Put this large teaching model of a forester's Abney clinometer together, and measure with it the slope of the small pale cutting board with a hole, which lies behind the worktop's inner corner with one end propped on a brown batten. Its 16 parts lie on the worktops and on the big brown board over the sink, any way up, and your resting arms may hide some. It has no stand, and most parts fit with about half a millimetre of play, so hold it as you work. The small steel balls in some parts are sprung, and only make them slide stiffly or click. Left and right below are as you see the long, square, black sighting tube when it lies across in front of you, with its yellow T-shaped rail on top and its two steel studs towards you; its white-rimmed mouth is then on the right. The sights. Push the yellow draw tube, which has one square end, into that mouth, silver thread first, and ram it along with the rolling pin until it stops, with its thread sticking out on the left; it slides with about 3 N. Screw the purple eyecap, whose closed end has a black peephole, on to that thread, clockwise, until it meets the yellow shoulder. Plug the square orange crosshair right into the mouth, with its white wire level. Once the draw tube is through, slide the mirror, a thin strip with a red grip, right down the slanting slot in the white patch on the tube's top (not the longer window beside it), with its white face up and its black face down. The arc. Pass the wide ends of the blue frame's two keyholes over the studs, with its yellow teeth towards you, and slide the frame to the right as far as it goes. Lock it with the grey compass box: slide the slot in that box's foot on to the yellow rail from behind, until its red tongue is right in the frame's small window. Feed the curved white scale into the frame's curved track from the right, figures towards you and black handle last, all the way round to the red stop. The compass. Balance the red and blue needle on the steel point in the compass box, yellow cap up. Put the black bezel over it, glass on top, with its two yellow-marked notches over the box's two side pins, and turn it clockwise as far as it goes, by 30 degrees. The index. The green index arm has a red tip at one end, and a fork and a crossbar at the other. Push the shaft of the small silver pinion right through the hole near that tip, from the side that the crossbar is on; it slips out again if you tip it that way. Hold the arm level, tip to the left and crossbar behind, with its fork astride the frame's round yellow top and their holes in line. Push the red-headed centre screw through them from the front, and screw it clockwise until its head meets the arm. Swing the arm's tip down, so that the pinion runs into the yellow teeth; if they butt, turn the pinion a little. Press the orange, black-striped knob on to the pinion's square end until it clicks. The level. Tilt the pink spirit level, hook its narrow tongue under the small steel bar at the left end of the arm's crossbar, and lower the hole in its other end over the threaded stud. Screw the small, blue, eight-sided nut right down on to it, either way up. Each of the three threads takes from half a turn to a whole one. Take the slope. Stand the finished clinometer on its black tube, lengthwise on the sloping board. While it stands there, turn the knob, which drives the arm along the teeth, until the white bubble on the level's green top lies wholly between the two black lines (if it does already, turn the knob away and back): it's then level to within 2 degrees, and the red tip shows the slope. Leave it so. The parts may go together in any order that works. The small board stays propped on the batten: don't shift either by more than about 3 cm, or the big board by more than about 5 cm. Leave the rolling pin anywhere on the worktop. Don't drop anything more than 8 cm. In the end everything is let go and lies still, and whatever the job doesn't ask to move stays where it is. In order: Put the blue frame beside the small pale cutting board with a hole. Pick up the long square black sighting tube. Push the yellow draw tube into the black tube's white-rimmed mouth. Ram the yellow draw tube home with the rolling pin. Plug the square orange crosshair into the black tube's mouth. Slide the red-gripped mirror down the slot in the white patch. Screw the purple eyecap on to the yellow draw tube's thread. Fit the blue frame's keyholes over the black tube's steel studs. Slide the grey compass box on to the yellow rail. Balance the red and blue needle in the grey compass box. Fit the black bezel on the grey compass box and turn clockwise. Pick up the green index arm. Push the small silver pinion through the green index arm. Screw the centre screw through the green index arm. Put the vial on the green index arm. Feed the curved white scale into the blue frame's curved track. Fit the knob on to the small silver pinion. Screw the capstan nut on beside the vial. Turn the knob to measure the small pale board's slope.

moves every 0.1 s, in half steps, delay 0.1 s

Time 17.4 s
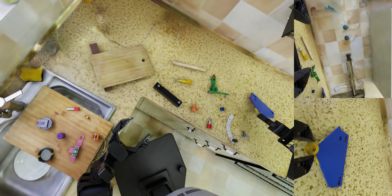C576 R686686266514586549586514451031e672583163 L518655255569484570572519433092e478650127

R519468518484500513490
R517468517483500515490
R517468514483500515490
R515466513485500514490
